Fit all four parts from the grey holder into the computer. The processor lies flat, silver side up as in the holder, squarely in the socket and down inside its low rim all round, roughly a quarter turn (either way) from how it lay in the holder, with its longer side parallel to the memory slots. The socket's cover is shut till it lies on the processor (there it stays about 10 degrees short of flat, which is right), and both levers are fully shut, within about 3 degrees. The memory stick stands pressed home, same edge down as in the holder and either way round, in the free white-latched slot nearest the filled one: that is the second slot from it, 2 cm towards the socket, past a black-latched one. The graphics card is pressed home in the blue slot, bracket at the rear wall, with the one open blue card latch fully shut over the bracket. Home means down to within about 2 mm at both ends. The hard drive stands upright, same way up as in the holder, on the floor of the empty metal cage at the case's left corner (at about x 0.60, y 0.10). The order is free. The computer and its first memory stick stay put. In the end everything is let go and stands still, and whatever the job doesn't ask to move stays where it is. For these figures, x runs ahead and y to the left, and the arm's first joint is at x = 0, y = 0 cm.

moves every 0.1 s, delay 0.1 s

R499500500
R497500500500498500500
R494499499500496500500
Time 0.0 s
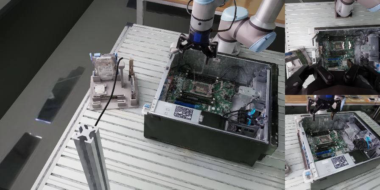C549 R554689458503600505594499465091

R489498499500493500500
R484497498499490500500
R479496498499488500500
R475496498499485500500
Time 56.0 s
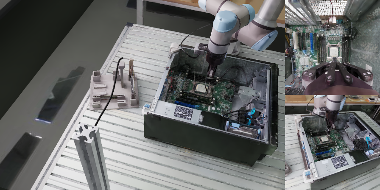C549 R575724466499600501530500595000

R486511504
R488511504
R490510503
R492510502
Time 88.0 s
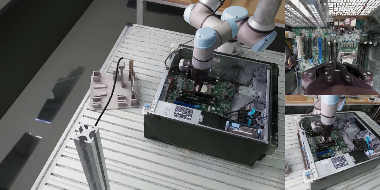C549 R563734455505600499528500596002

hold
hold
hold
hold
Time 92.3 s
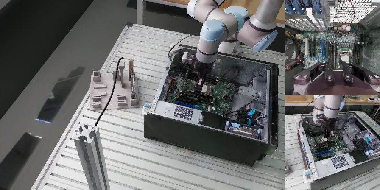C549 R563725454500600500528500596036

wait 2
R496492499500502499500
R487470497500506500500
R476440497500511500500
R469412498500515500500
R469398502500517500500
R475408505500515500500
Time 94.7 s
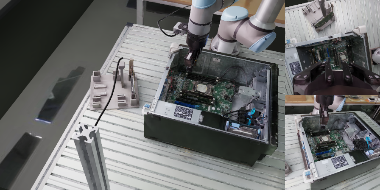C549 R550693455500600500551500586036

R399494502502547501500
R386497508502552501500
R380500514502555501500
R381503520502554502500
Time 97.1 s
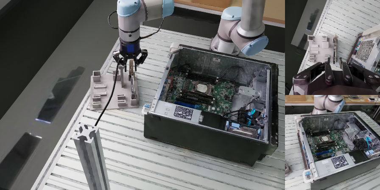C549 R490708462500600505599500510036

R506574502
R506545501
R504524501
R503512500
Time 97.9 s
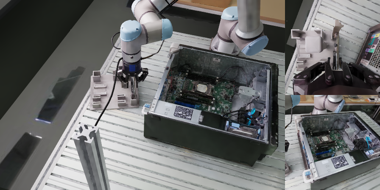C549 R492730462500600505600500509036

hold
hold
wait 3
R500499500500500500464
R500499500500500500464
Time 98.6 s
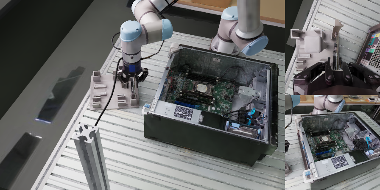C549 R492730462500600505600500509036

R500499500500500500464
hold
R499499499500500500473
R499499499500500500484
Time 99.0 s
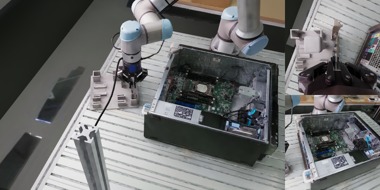C549 R492730462500600505600499509016

R499499499500500500484
R500499500500500500484
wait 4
R500495500
R500489500
R500483500
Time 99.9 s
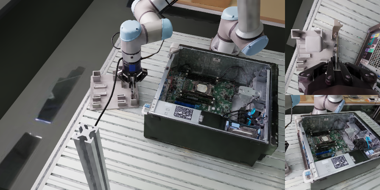C549 R492729462500600505600499509016

R499478500
R500476500
R500475500
R500475500
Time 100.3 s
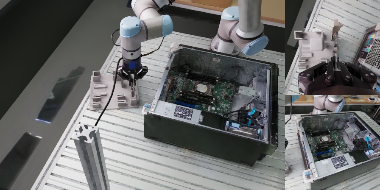C549 R492725462500600505600499509016

R499478500
R499484500
R499489500
R499494500
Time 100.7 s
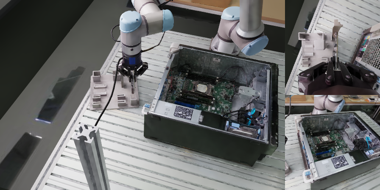C549 R492720462500600505600499509016

R499497500
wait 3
R498490500
R495464498
R494432498
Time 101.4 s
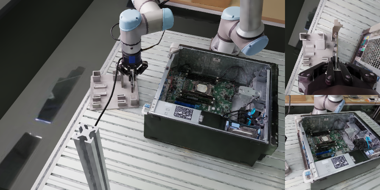C549 R492718462500600505600499509016

R497402499
R501389500
R505400502
R506427502
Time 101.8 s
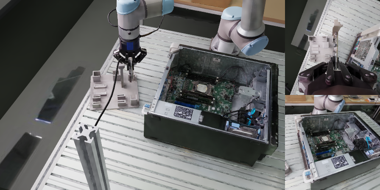C549 R490698462500600505600499509016

R505455502
R503476501
R502489500
R501495500
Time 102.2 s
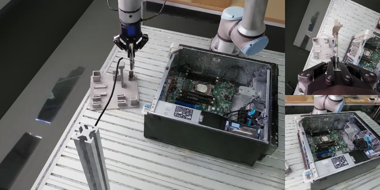C549 R491684462500600505600499509016

hold
hold
hold
R500502500
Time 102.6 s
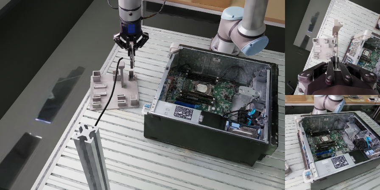C549 R492683462500600505600500509016

R500502500
R500502500
R500502500
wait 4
R505500497500497500490
R518499488500490500490
R539498475499479499490
R563496463499466499490
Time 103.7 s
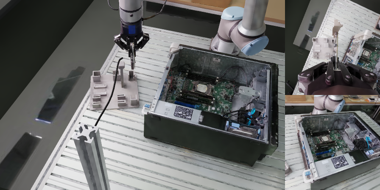C549 R493684461500600505599499512016

R586495454498454499490
R606496449498444498490
R620497451497437498490
R596498463498450498490
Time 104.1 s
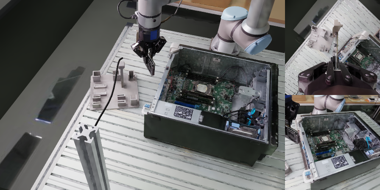C549 R511683451500600504589498545016

R599499469498449498490
R598500476498450499490
R598501480498450499490
R591501486498453499490
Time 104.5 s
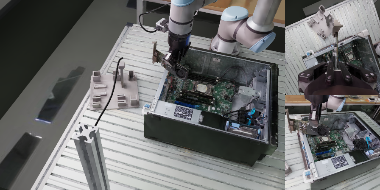C549 R536683442500600502561498579016

R571501491498463499490
R548501495499475499490
R528500498499485500490
R515500499500492500490
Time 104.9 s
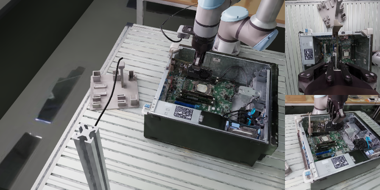C549 R554684440501600501532499595016

R507499499500496500490
R503499500
R502499500
hold
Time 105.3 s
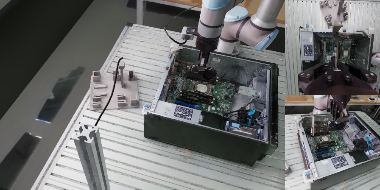C549 R557684439501600501527499596016

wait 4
R498509498
R495534496
R493567493
R494598494
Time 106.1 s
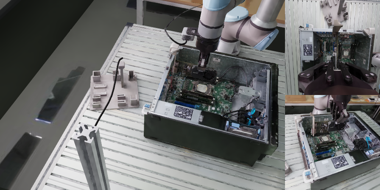C549 R557686439501600501527499596016

R498617498500501500490
R503617503
R506598507
R506568507
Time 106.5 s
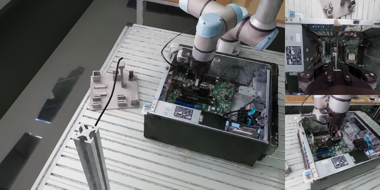C549 R556711438500600501528499596016

R505541505
R503522503
R502511502
R501506501
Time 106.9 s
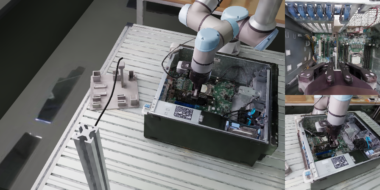C549 R557723439500600501528499596016

R501503500
hold
hold
hold
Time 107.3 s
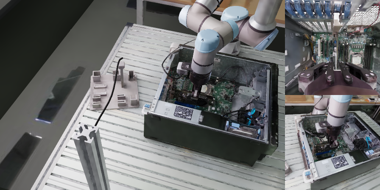C549 R557724440500600501528499596016

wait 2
R497499501
R494500502
R493500502
R491500502
R491500502
R491500502
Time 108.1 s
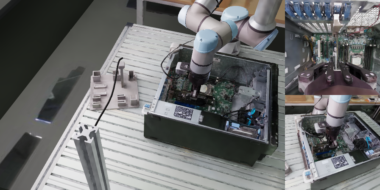C549 R556725440501600501528499596016

R492500502
R492500502
R493500502
R493500501
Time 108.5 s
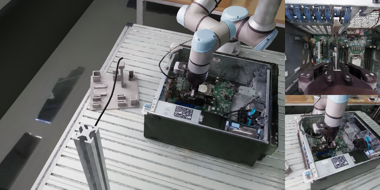C549 R554725441501600501528499596016

R494499501
R494499501
R494499501
R495499501
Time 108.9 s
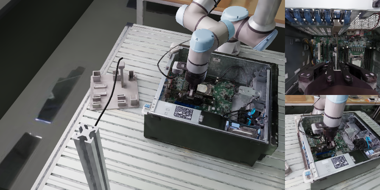C549 R553725441501600501528499596016

R496501501
R498502500
R498503500
R499503500
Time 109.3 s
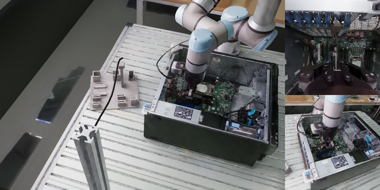C549 R552725441501600501528499596016

R499503500
R500504501
R500504501
R500503501
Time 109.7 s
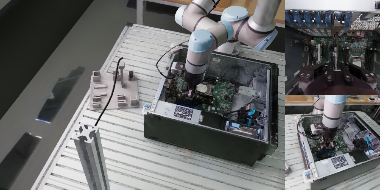C549 R552726441501600501528499596016

R500502500
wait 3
R500501500
R500502500
R500502500
R500502500
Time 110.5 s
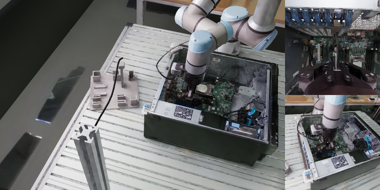C549 R552727441501600501528499596016

R500502500
R500502500
R500502500
R500502500
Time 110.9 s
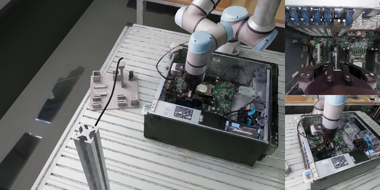C549 R552727441501600501528499596016

R500503500
R500503500
R500502500
hold
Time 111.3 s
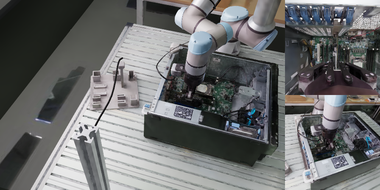C549 R552728441501600501528499596016

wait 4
R500501500
hold
R500502500
R500502500
R500502500
hold
hold
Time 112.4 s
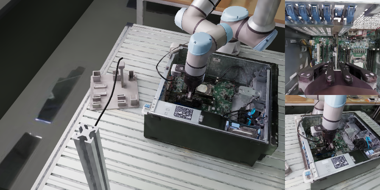C549 R552729441501600501528499596016

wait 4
R500500500500500500515
R500500500500500500515
R500500500500500500515
R500500500500500500515
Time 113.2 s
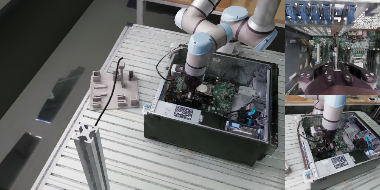C549 R552729441501600501528499596016

R500500500500500500514
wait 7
R500494500
R500488500
R500482500
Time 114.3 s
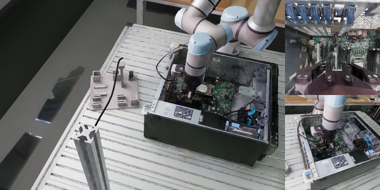C549 R552729441501600501528499596031

R500477500
R500475500
R500478500
R499483499
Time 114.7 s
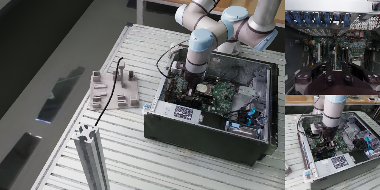C549 R552724441501600501528499596031

R499489499
R499493499
R499496499
R499497499
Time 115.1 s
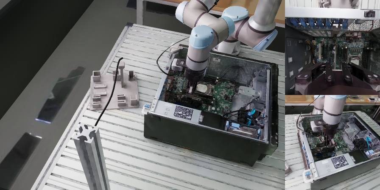C549 R552721441501600501528499596031

R499498500
R499498500
hold
hold
hold
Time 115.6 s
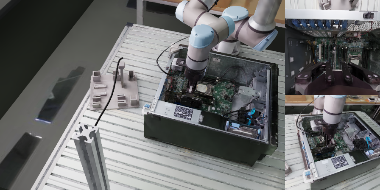C549 R552721441501600501528499596031

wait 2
R498498500
R490492499500500497500
R478482499500500493500
R464470500500500489500
R451458503500499485500
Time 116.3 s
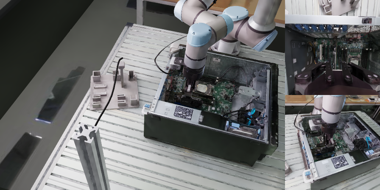C549 R550719441503600501528498596031

R441446507498500482500
R435435513497500479500
R433427519494501478500
R435422524493502478500
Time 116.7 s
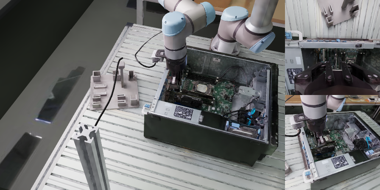C549 R536707442516599500527495596031

R441422527491502480500
R449426527491503482500
R459436525491503485500
R470452520493502489500
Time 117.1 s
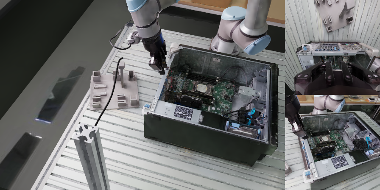C549 R522688448533594493528497596031

R481469513495502493500
R489482508497501496500
R494491504
R497497502
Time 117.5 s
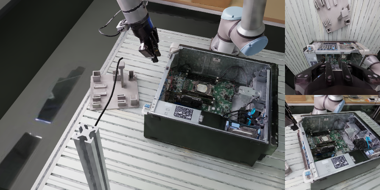C549 R516679452539591488529500596031

hold
hold
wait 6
R498525498499500495500
R496582497496499485500
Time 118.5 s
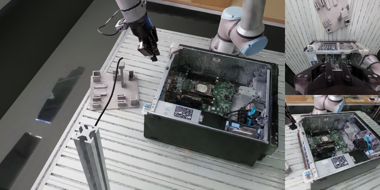C549 R516678452540591488530500596031

R500635498493500476500
R502624499493500478500
R508619502493501479500
R509580502495501486500
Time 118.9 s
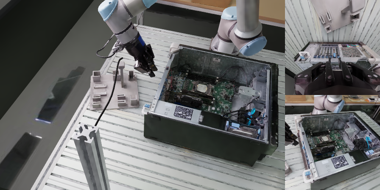C549 R515702452553583484529499596031

R507551502497500491500
R505528502498500495500
R502514501
R501507501
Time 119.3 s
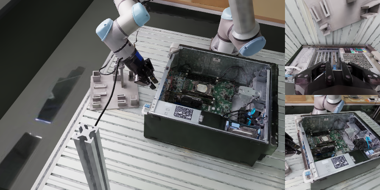C549 R516717452560577482529500596031

R501503500
hold
hold
hold
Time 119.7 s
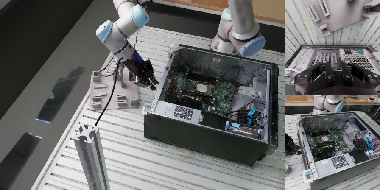C549 R517718452561577481529500596031

hold
hold
R499499500500500500470
R499499500500500500470
R500499500500500500470
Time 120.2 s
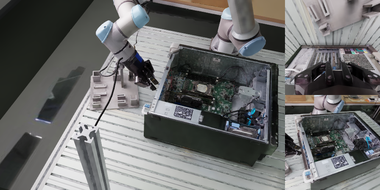C549 R517719452561577481529500596031

hold
R499499500500500500479
R499500500500500500493
hold
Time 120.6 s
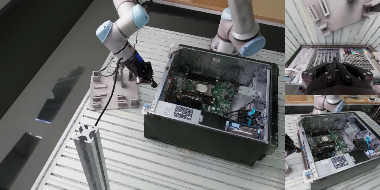C549 R517718452561577481529500596000

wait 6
R505500499
R508499498
R510499497
R509494497
R506491498
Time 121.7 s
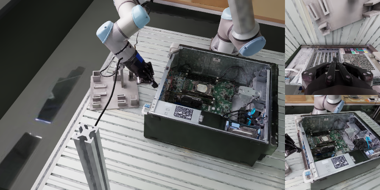C549 R518719452561577481529500596000

R504487498
R503485499
R502484499
R501483499
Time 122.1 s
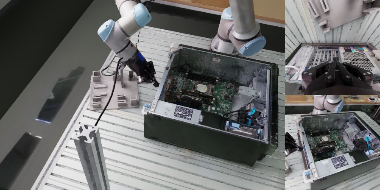C549 R519717452561577481529500596000

R502484499
R501486499
R502488499
R502490499
